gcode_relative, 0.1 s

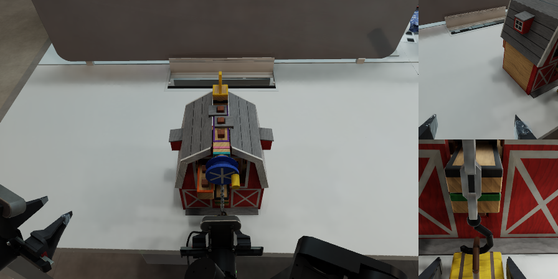R 309 2 30, 97 1 -24, 1 -100 -1, 49. L 245 296 216, 84 -45 -30, -47 -88 0, 60. Camera -1 -1 701, 64 4 -77, 2 -100 -3

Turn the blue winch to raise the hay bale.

T1 G91 G1 X-9.0 Y0.6 Z5.4 A2.8 B-0.3 C-0.6 S48.6
T2 G91 G1 X0.0 Y0.0 Z0.0 A0.0 B0.0 C0.0 S60.1
